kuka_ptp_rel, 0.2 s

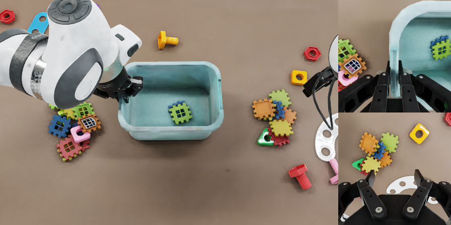R joints 4 0 -1 -123 8 123 -34, 535 -348 132, -1 11 -99, 56 -83 -10, 78. L joints -20 4 -12 -124 -7 131 -28, 489 130 101, 1 -12 -99, 7 -99 12, 14. Camera 150 0 856, 38 2 -93, 6 -100 1

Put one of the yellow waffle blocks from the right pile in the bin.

R: PTP_REL {A1 0.02, A2 -3.11, A3 -0.08, A4 -2.61, A5 1.11, A6 -0.49, A7 6.62}
L: GRIP(0.1)
